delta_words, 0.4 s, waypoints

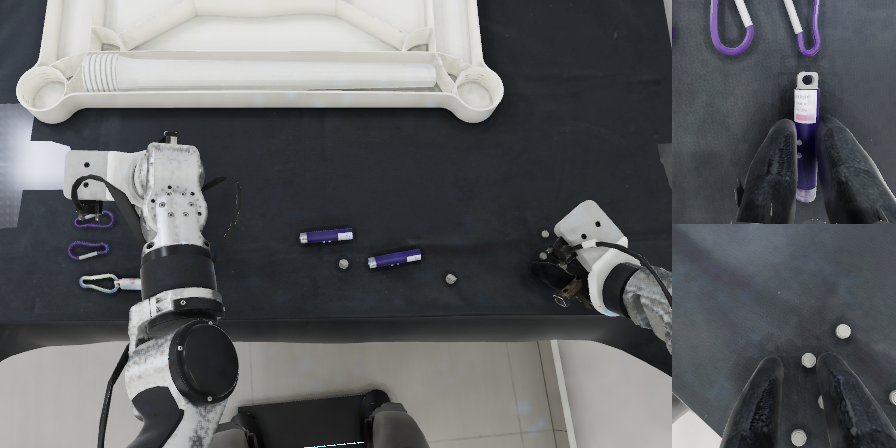R 267 701 148, -37 82 43, 76 1 65, 19. L -203 700 235, -36 90 23, 3 -23 97, 12. Camera 719, 3 96 26, 100 -3 0

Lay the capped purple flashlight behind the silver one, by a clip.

R right 4 away 4 tipaway 0 open 1 L right 1 down 4 tipnear 1 tipright 1 open 10
